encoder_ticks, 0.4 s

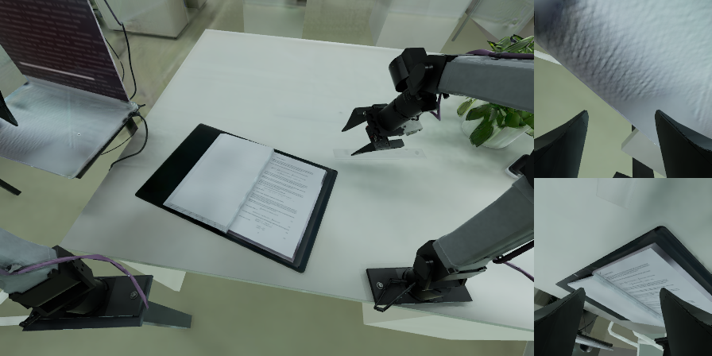R joints 3 95 71 -51 -13 80, 344 -259 116, 25 24 -94, -93 -23 -30, 71. L joints 34 97 97 -61 2 9, 318 567 212, 41 24 -88, 42 -90 -4, 63. Camera -83 0 563, 57 -4 -82, -4 -100 2
2088,3132,2861,1473,1905,2957,71,2440,3153,3149,1352,2073,2154,63

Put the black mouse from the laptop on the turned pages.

2006,3227,2947,1409,1952,2928,77,2506,3260,3300,1343,2072,2119,72
